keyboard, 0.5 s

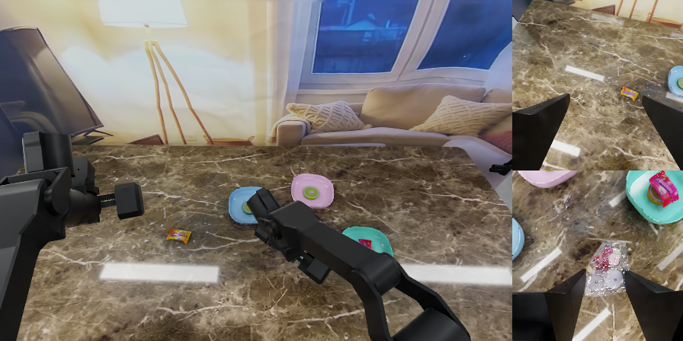R 106 647 333, 28 91 30, 75 -1 -66, 39. L -306 471 333, -15 81 56, 97 1 25, 86. Camera 722, 1 73 69, 100 -1 0

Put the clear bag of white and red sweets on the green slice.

R> a58 w100 k1 q35 x11
